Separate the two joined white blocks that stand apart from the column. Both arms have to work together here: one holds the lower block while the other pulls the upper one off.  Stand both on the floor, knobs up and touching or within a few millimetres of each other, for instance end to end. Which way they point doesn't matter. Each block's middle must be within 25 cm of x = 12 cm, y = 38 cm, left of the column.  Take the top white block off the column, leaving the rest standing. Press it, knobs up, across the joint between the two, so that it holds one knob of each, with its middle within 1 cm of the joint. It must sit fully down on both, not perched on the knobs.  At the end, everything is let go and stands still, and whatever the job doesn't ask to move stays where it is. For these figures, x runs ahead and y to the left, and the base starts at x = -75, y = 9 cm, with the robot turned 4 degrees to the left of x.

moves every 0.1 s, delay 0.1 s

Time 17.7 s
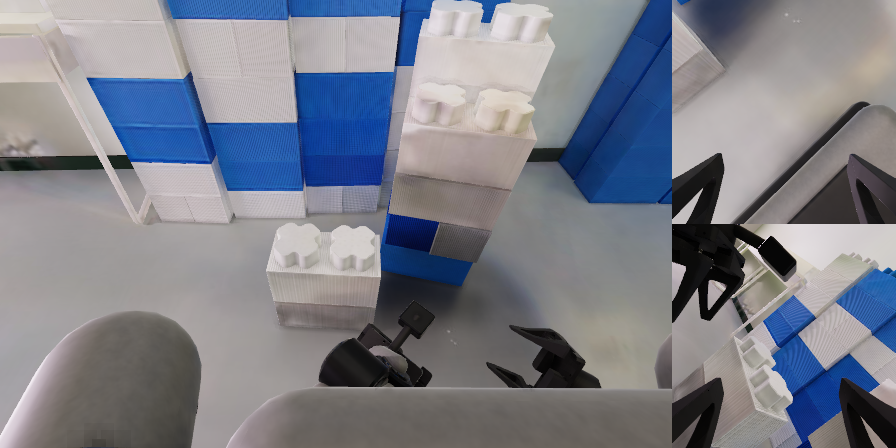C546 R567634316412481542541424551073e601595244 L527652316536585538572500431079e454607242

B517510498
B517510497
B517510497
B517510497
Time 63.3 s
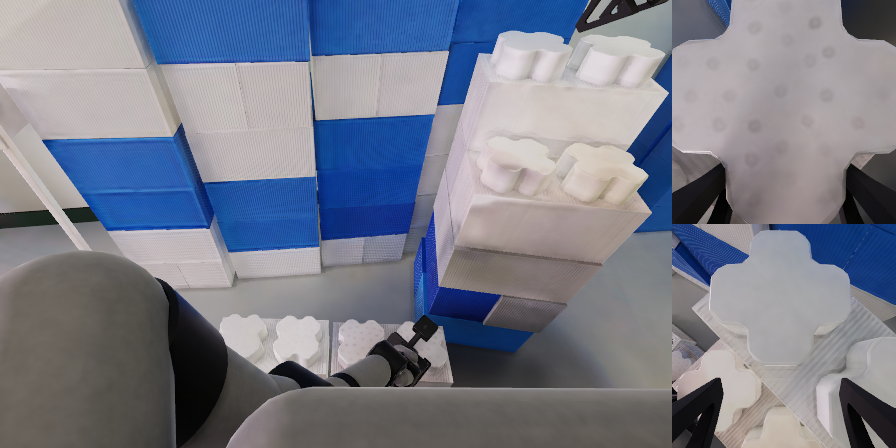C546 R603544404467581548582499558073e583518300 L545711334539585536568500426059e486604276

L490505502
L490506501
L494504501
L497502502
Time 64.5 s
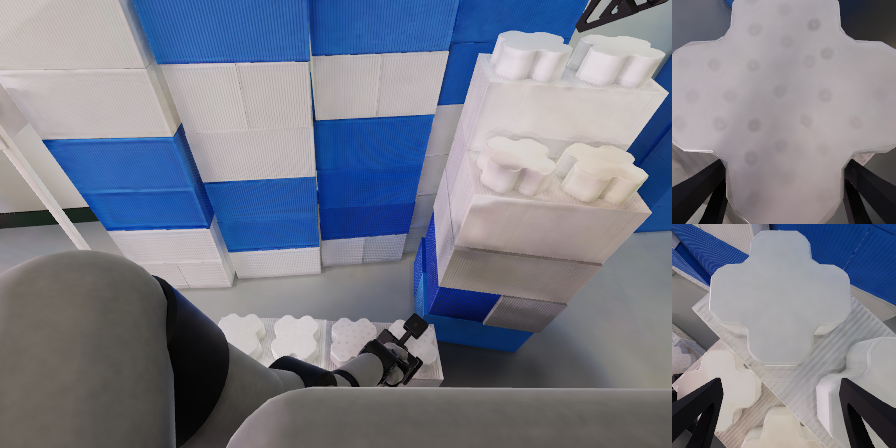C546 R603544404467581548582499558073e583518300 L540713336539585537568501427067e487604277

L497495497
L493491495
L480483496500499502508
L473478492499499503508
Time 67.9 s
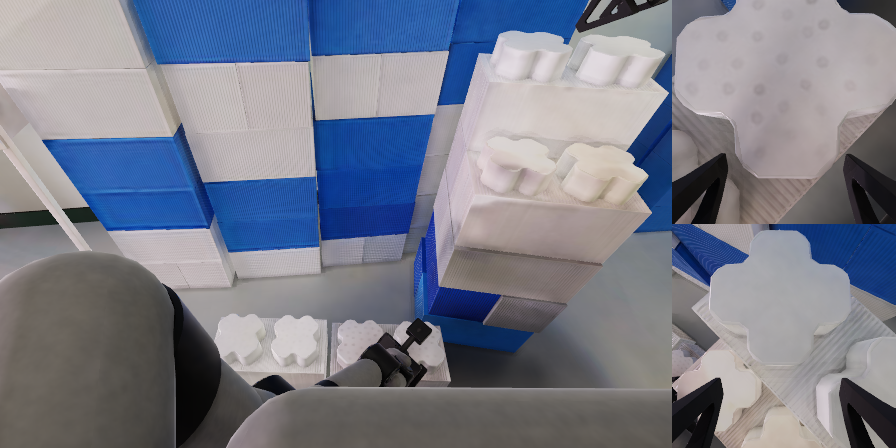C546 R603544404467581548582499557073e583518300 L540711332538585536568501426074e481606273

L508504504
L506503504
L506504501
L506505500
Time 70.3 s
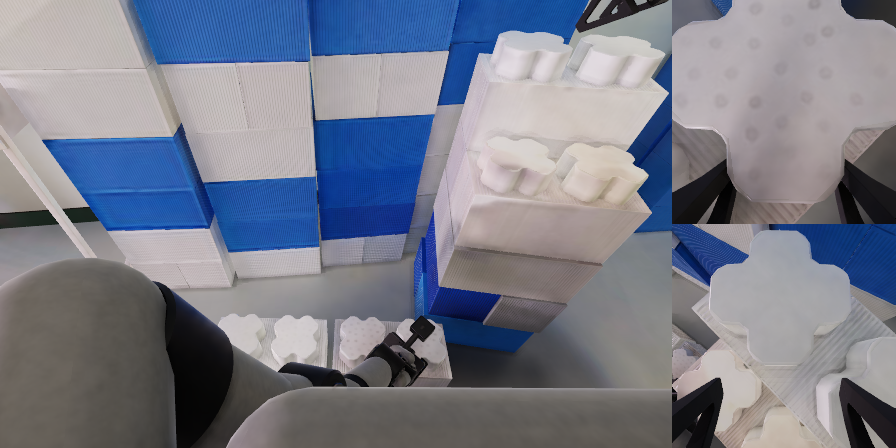C546 R603544404467581548582499557073e583518300 L544713335539584537567501426059e490604276

L498501498
L497501498
L495501498
L492500499
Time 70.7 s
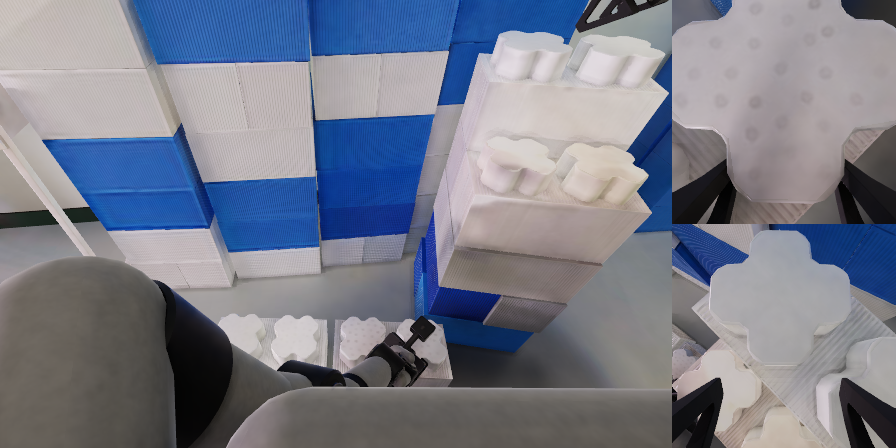C546 R603544404467581548582499557073e583518300 L544713335539584537567501426059e490604277

L490501499
L488501500
L490501501
L488502501
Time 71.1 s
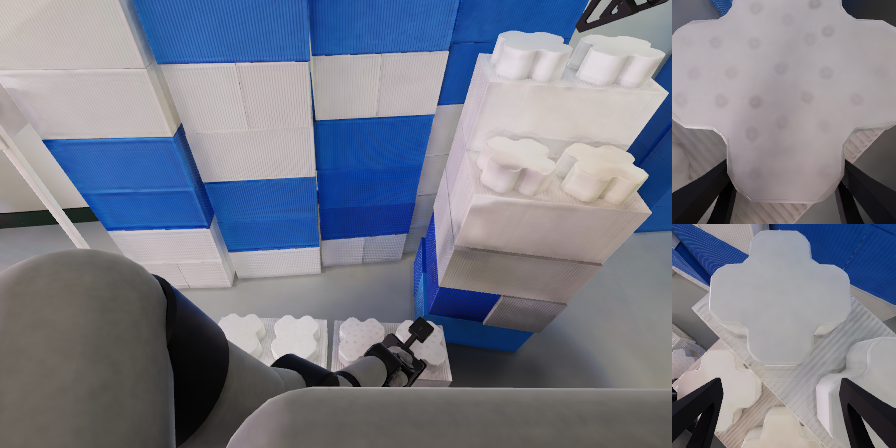C546 R603544404467581548582499557073e583518300 L543713334540584536567500426059e487603278

L487501502
L487502502
L487502502
L490502501
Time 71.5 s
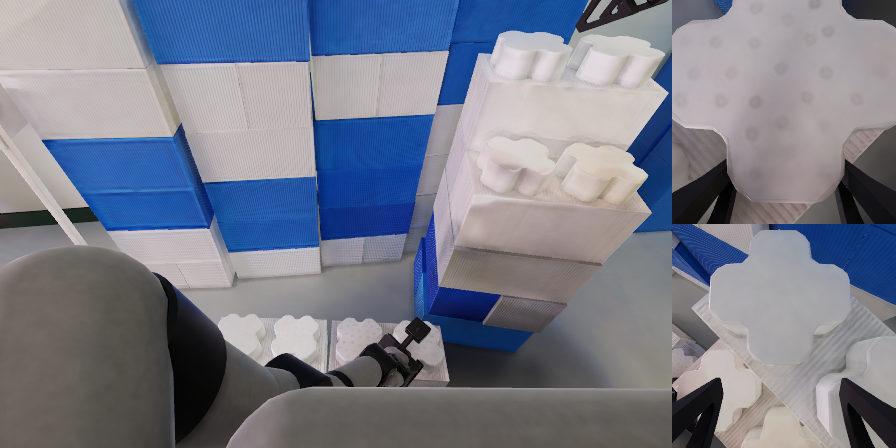C546 R603544404467581548582499557073e583518300 L541713334540584536567500426059e485603278

L492502501
L493502501
L494501501
L494501501
L494501501
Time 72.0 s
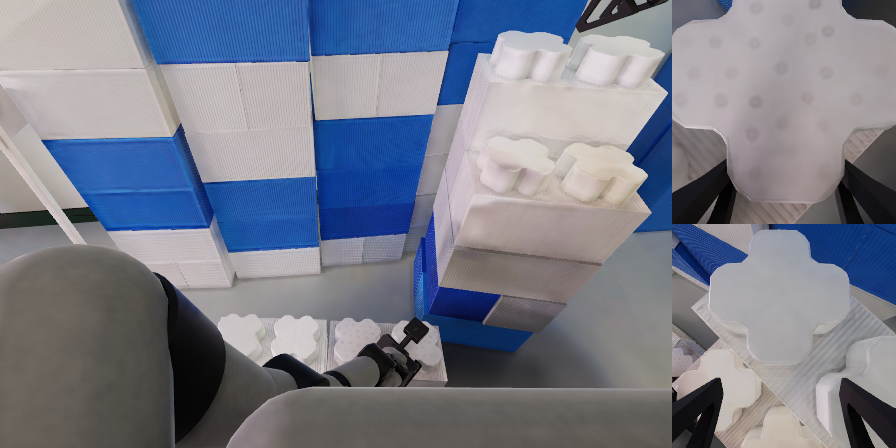C546 R603544404467581548582499557073e583518300 L540713334540584536567500426059e485603277

L496501502
L497500501
L498500501
hold
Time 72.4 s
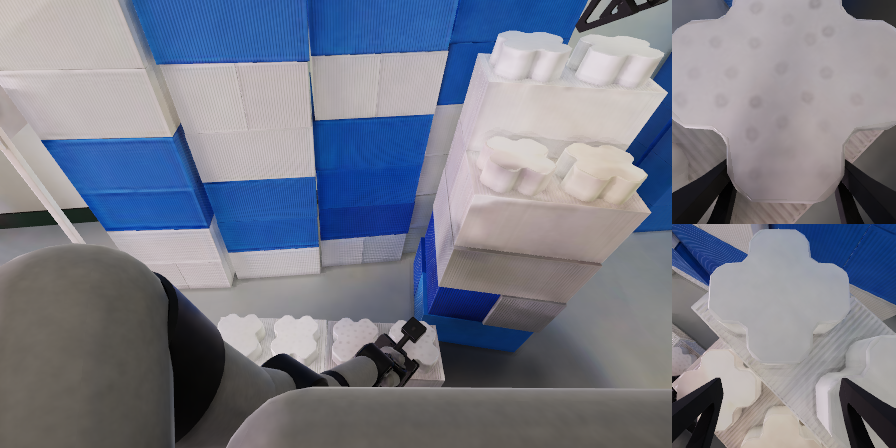C546 R603544404467581548582499557073e583518300 L539713334539584536568500426059e484604278

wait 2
L499500501
hold
L497500502500499500490
L496500502
L496499503
L496499502
L497500502500499500514
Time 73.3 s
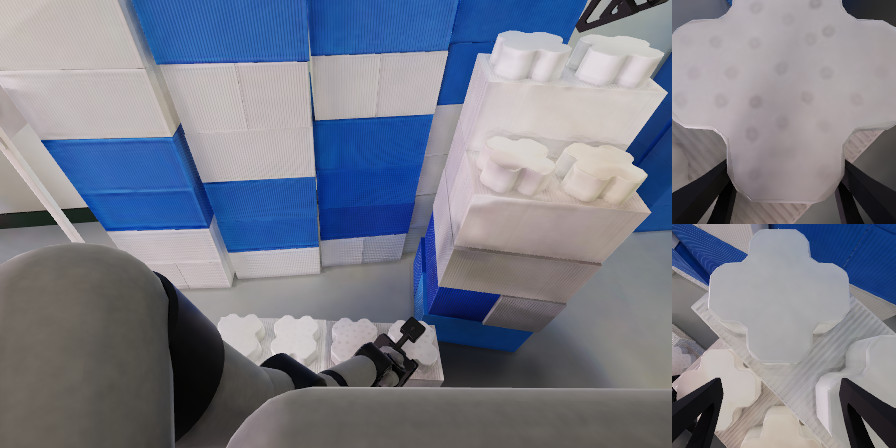C546 R603544404467581548582499557073e583518300 L538713334539585536568500426059e484603278

L498500502501499500512
L499499502501499500511
hold
hold
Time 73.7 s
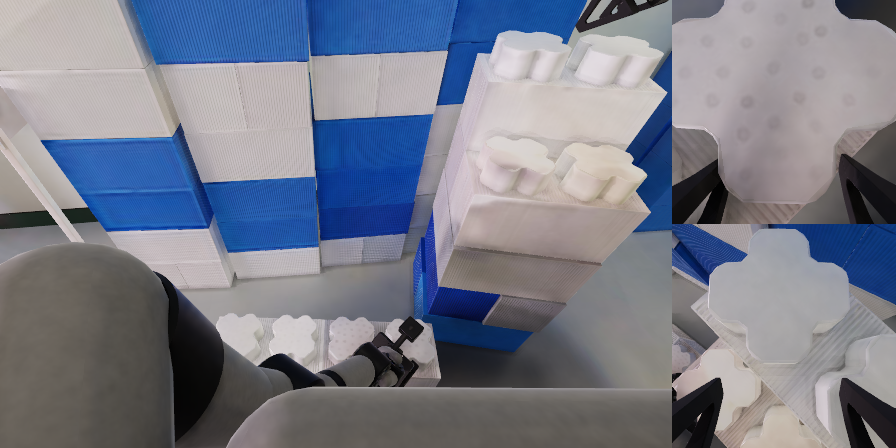C546 R603544404467581548582499557073e583518300 L537713334539585536568500427068e483604277

hold
hold
hold
L501499501
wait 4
L501498500
L500497500
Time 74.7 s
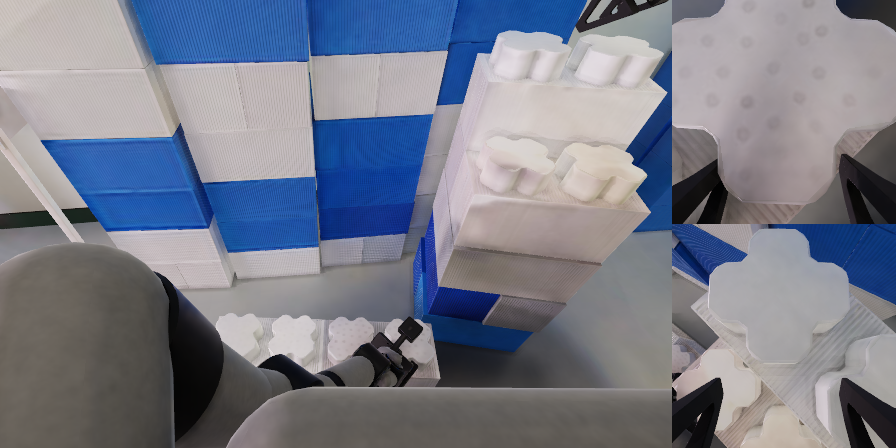C546 R603544404467581548582499557073e583518300 L537713334538585537569501427069e482604277

L499494500
L498490500
L497488501
L497487503
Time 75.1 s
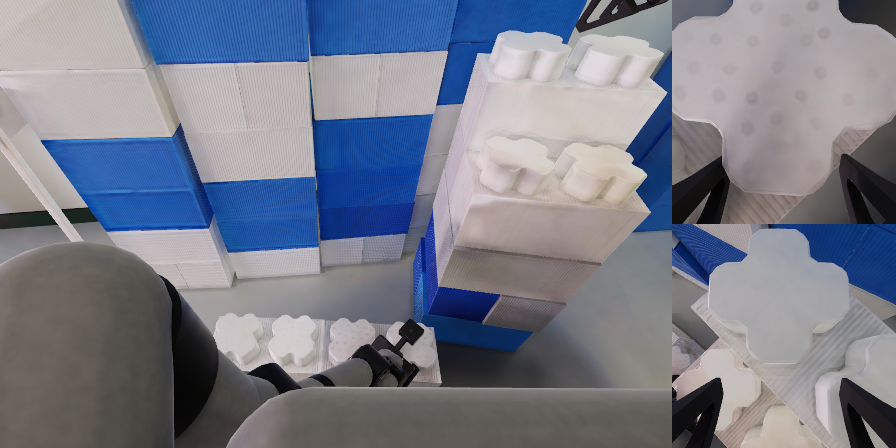C546 R603544404467581548582499557073e583518300 L537711332538585536569500427069e478605275

Re495496501 L497487503
Re495496501 L498486502
L496483501500501500505
R498498502 L494480499500501500505
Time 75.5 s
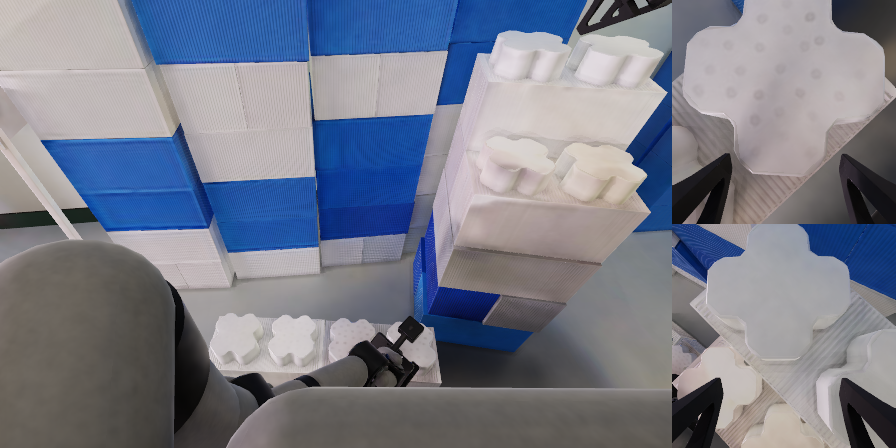C546 R604545404467582548582500557073e582517300 L536707331538585536569499427070e471606272

L487474498501501500505e469502486
L482470496e464501483
R500502500 L475474496501502499500
L469481498501504499500
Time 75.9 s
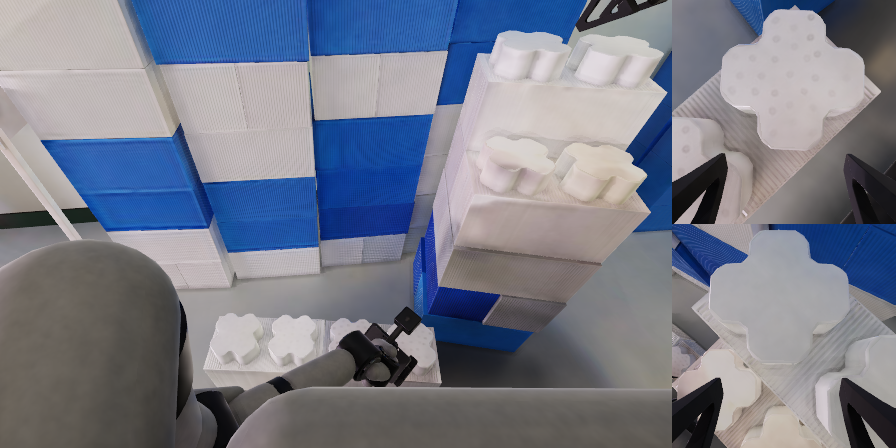C546 R603544404467581548582499558073e582517300 L531695330540584537568500427075e459605268

L470486500500504500500
L470485506501505499500
L473482509502506497500e470487497
L467484508502506497500e469485496
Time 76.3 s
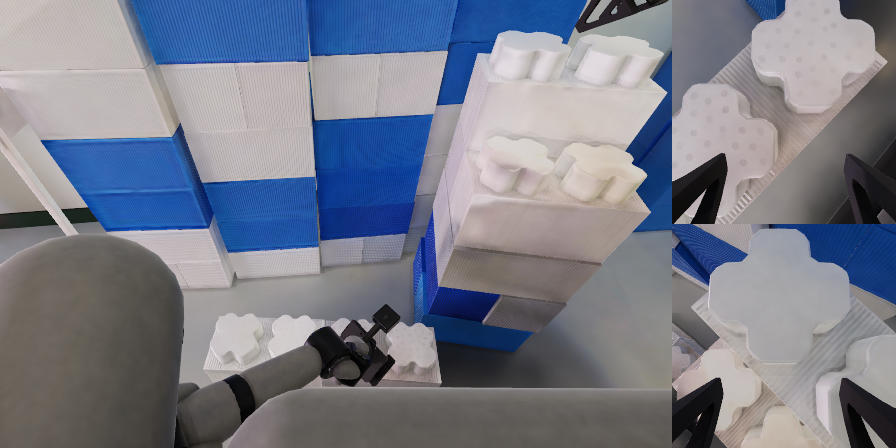C546 R603544404467581548582499558073e582517300 L519690329543584535564499423075e446601267

L478490506501504498500
L479491504501504499500
L478484508502505497500
L469481510502506497500
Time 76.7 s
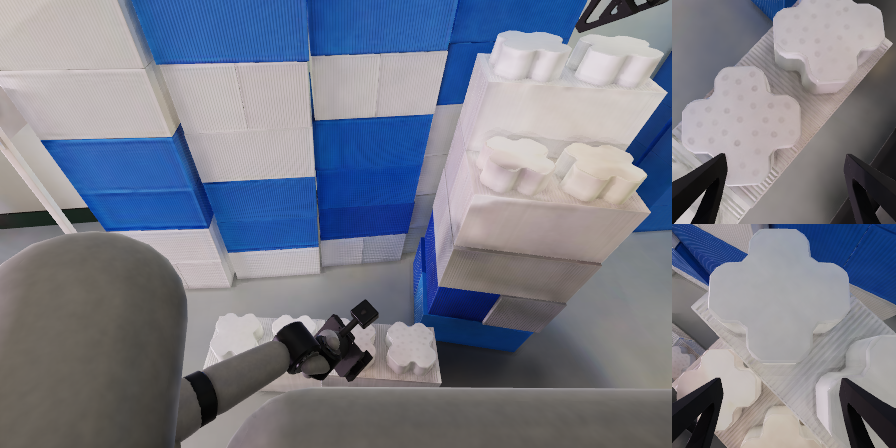C546 R603544404467581548582499558073e582517301 L509686330547582533560499420075e437596265

L477488508501504498500
L479488507501504498500
Re496497501 L479484507501505496500
Re496497501 L468483508501506497500
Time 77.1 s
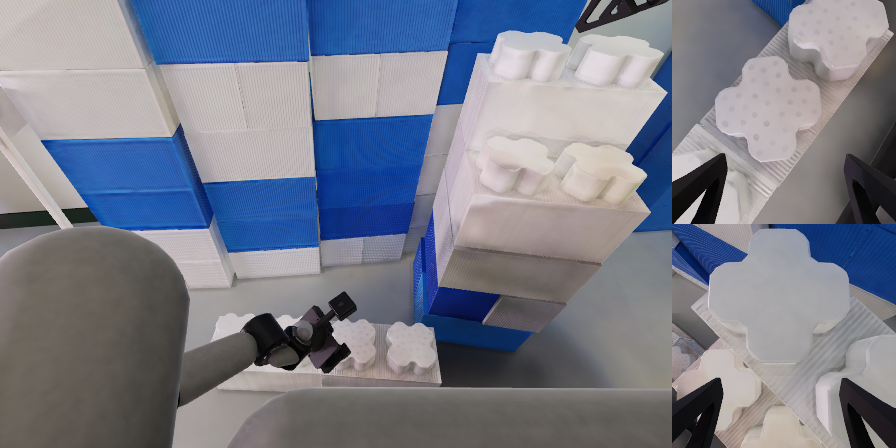C546 R603545404467581548582499558073e582517301 L499681332551580531555498416075e429590265

L476488509501504499500
R499498500 L480487508502504499500
L480483506502506496500
L468482507501506497500
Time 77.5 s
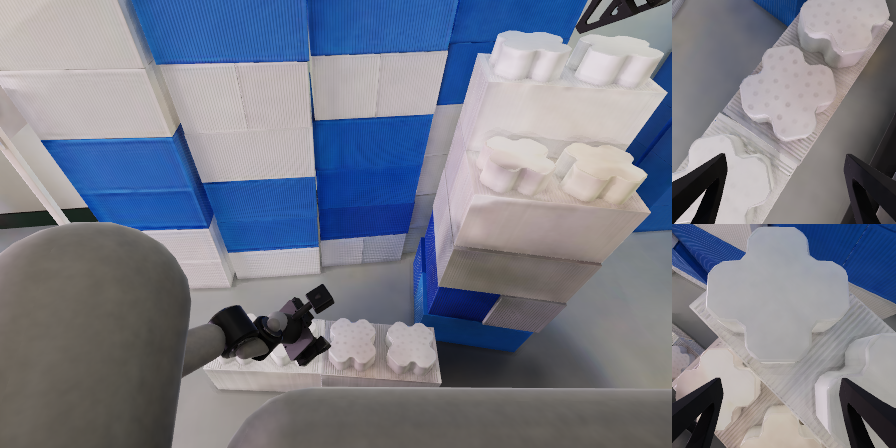C546 R603544404468581548582499557073e581517301 L489677334555578530550498413075e423583265

L477488509501504499500
R499502501 L480488507501504499500
R498503502 L479485506501506497500
R497503502 L466484507501506497500
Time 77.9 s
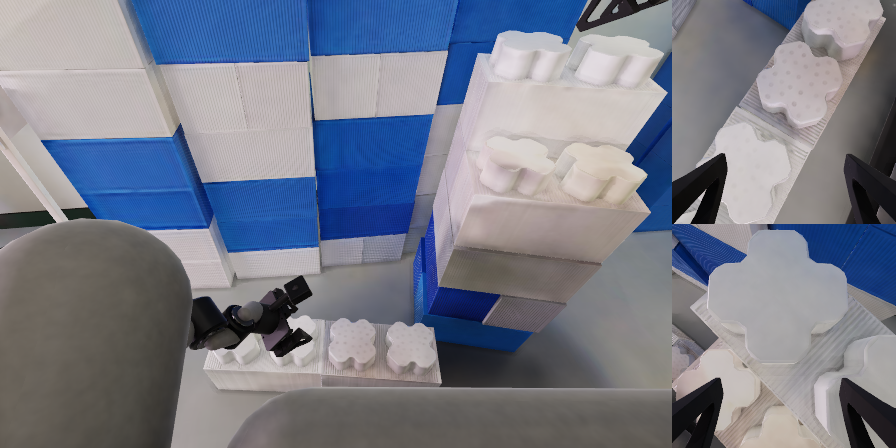C546 R603544405468581549582498558073e581516301 L479672336559576527544497410075e418576264

R498506500 L476488508502503499500
R496509503 L479489505501503499500
R494512506499500501500e497517508 L478486504501505497500
R491514509e494521511 L469483507501506497500
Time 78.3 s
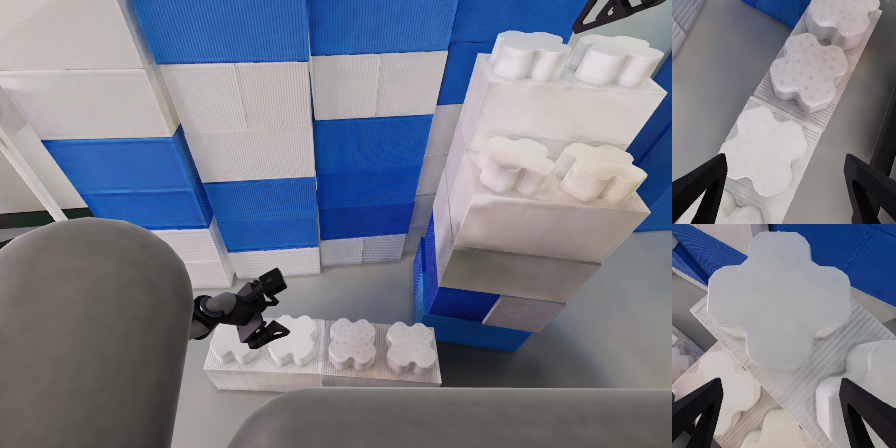C546 R602545406468581549582498558073e580518301 L469667338562574526540498408075e415571263

R493515504 L475491505500504499500
R493518504 L481489505501504498500
R493517506 L479486505501506497500
R492519507 L468483508501506497500
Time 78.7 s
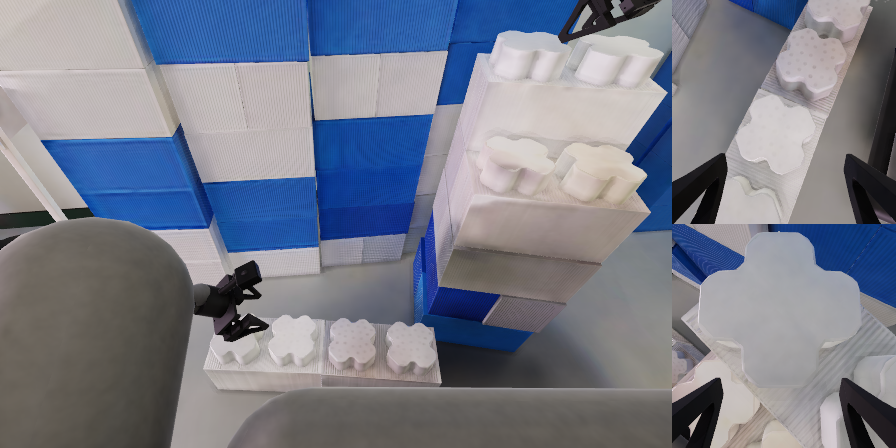C546 R600550408467581549582499558073e579523304 L458663340566572522534498406075e413568263

R494516505 L476490505501503499500
R497513503 L481489505501504498500
R499511503 L479486505501506497500
R498512504e492507505 L469484509501505497500
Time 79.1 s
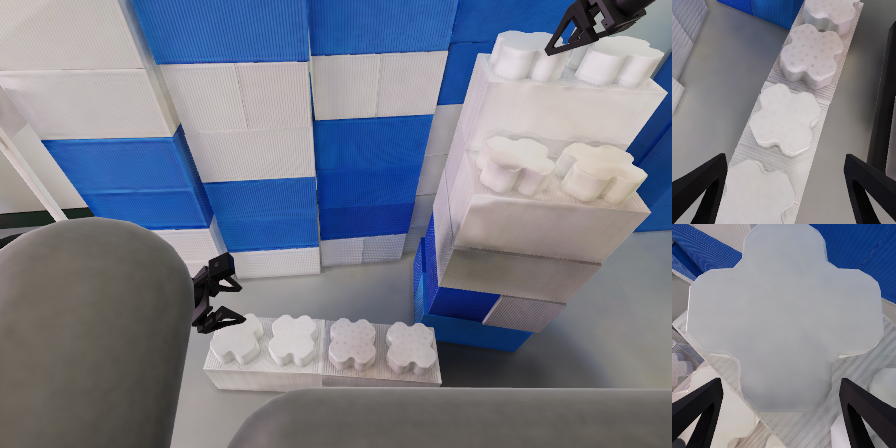C546 R598555410466581548582500558073e578526306 L447658341569570519529498404075e412566263

R498511503e492506505 L485489506501504497500
R499509501e492506504 L490491506501504498500
R500507501e493506504 L494490505501505496500
R500506501e493506504 L490490508502504497500
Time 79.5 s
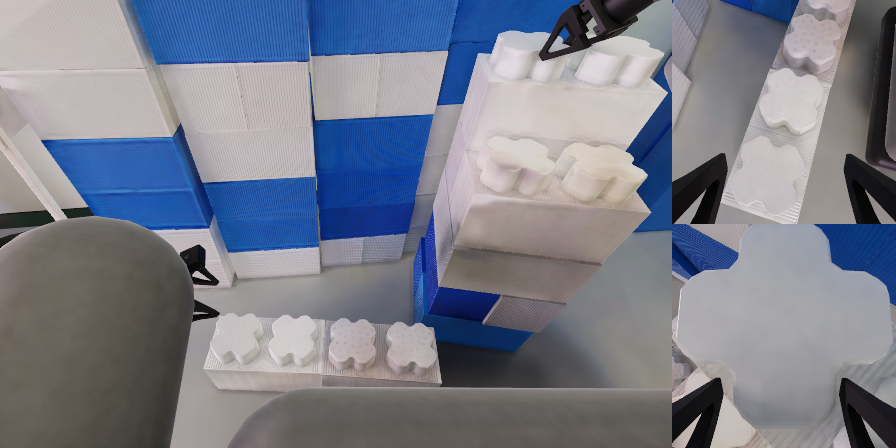C546 R597558411467581548581499558073e577528306 L436654342570570516524498403075e412565264

R499506501e492506504 L494491508502504497500
R499504501e492505504 L501494506501504496500
R499503501e492504504 L504496505501503497500
R500503500500499500460e493503503 L505496505501503497500
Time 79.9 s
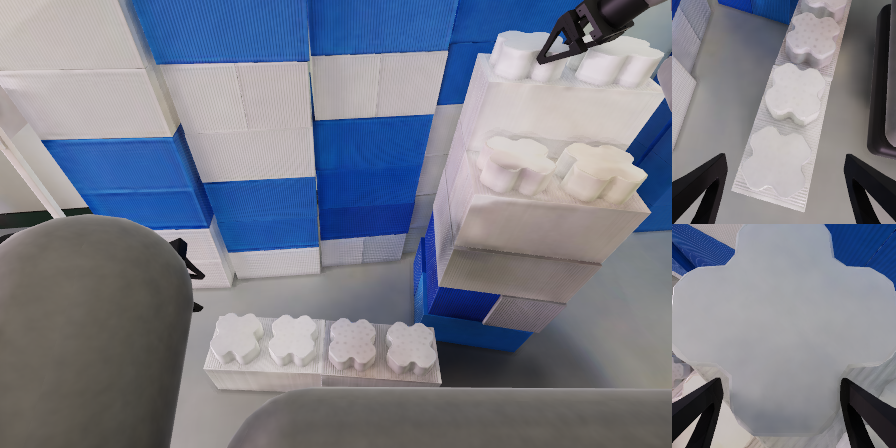C546 R597559411467581548582499558073e577529307 L429651343571569515522499402075e413567265

R500503500499499500460e493503503 L505495506501503497500
R500502500499500500460e492503503 L503496506501502498500
R498503500499500500460 L505495504501503498500e502507500
R497502500499500501460 L504494505501504498500e501508500
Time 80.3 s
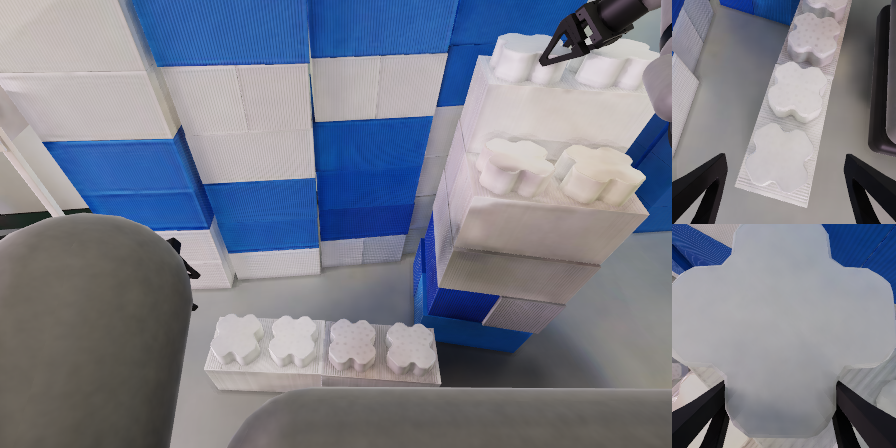C546 R601554412466581548581499559060e580525307 L431645342572568516522500402075e419563264

R500503499 L507499502500503498500
R500502499 L513505498499502497500
R501502499 L511503500
L510502500
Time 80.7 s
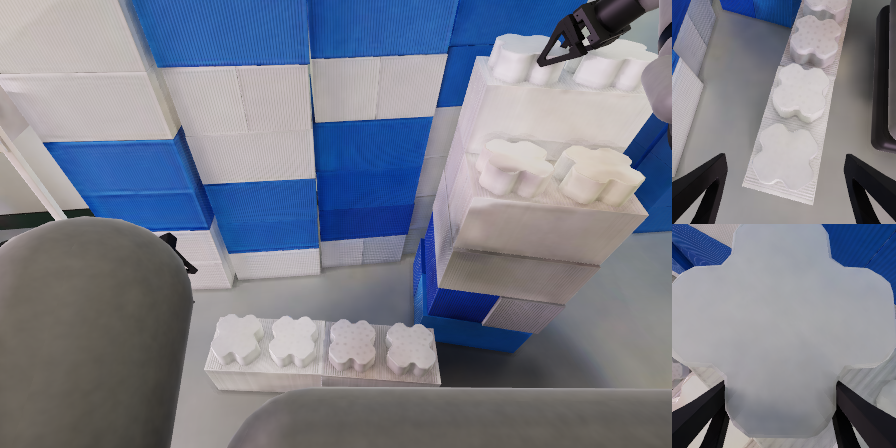C546 R601555412466581548581499559060e580525307 L430644344572567516521501402075e420565264

L510501501
L510501501
L508500501
L504500500
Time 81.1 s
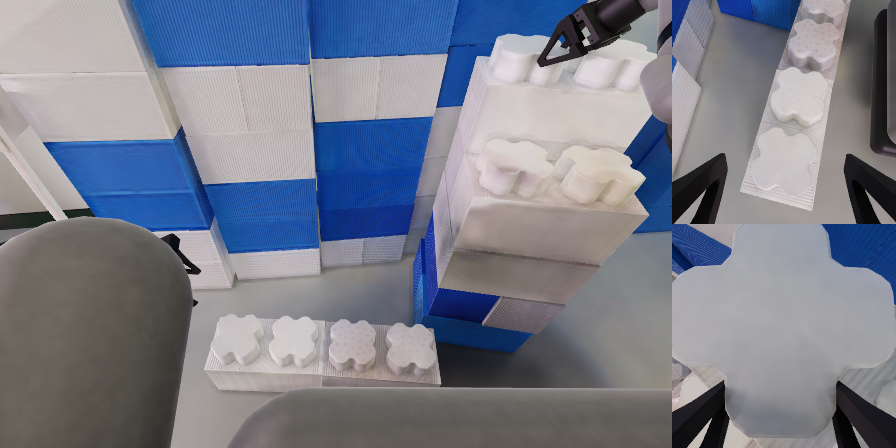C546 R601555412466581548581499559060e580525307 L431644344573566515520500402075e420565264

L502499500
L502499500
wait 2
R499500499
R499499499
R499496499501499500490e506517500
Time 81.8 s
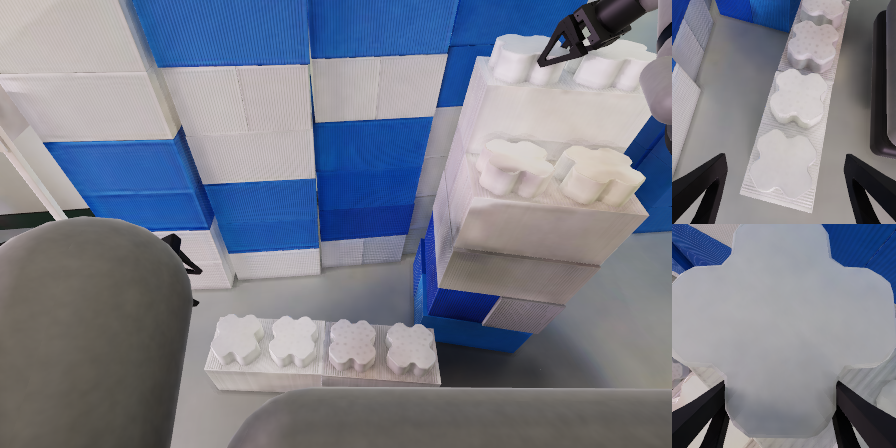C546 R601555412466581548581499559060e580526307 L432644344574566515520500402075e420565264

R499493498e508518499
R500487497502500500490
R500479497
R499470495504500499490
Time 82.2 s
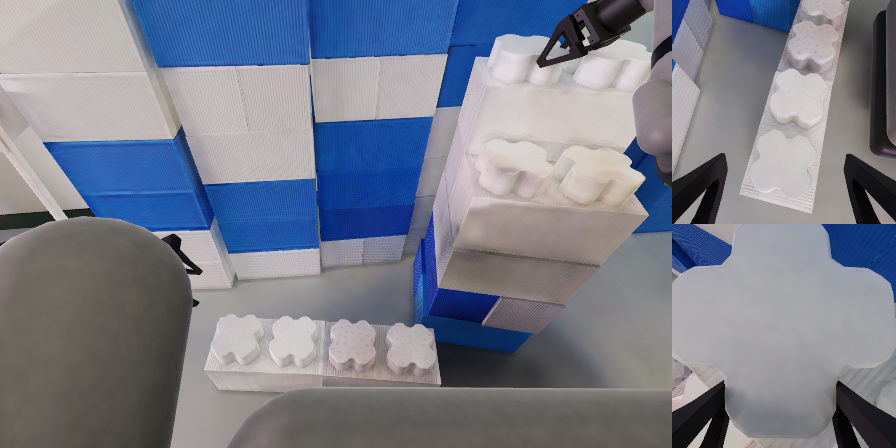C546 R600555411465581547580499560060e582532307 L432644344574566515520500402075e420565264

R498461492505500499490e519503492
R496454489507499499490e526503489
R494451485508499499490
R482456483506495500490
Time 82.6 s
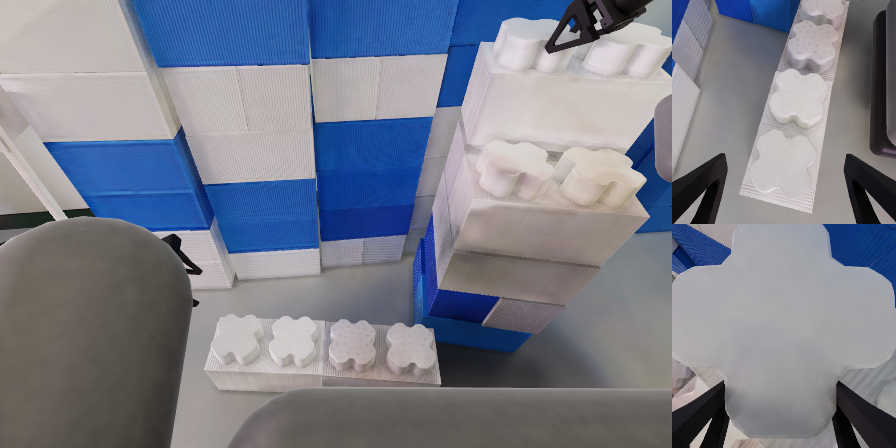C546 R599545407466579551580496559059e588536305 L432644344574566515520500402075e420565264

R470464483504492500490
R467475486501491500490
R469478490500491500490
R468478492500491501490
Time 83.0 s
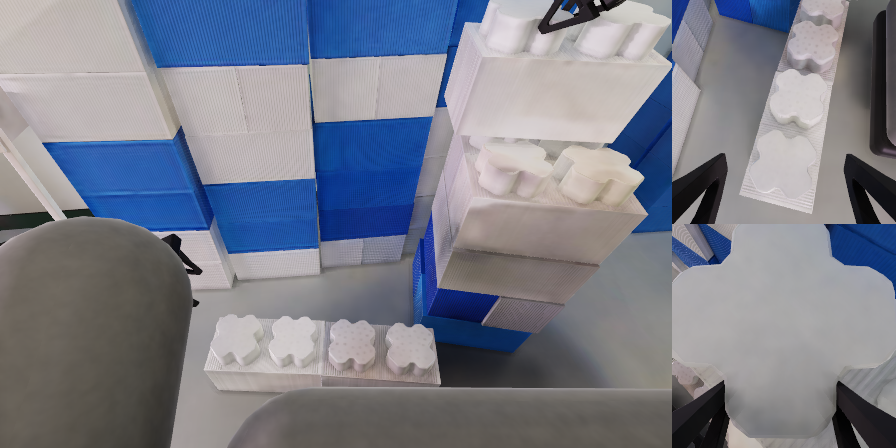C546 R587538401459578547573498568059e595535301 L432644344574566515520500402075e420565264

R464478493500490501490
R464478493500490500490
R463479493500489500490
R477481495501493500490
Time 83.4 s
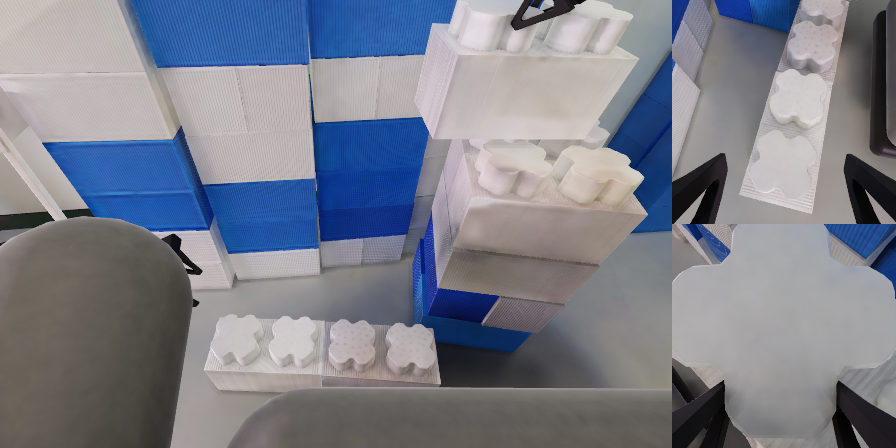C546 R573536398452579537563502577059e594530301 L432644344574566515520500402075e420565264

R475482496501493501490
R467483495500491501490e493477499
R459482493499488501490e490474500
R473480496502492499490
